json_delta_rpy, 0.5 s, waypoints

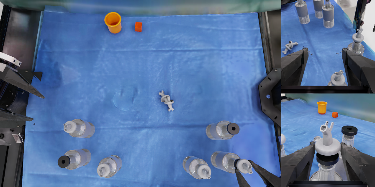R -203 -228 170, 83 55 2, 55 -83 3, 32. L -75 236 298, -32 -89 -33, -93 36 -6, 42. Camera -142 5 680, 24 4 -97, 1 -100 -4

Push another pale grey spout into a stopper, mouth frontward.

{"right": {"position": {"x": 0.8, "y": 0.0, "z": -18.2}, "rotation": {"roll": 0.5, "pitch": 1.6, "yaw": 0.0}, "grip": 0.00}, "left": {"rotation": {"roll": 0.0, "pitch": 0.0, "yaw": -0.1}, "grip": 0.62}}
